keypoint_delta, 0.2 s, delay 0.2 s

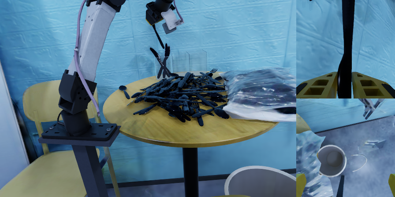R 530 -31 579, 12 87 48, 97 -1 -24, 94. L 17 41 909, -40 61 68, -75 21 -63, 15. Camera 283, -5 38 92, 99 12 0

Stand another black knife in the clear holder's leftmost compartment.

R500500500500500500500500500 L515579503492493498487500492
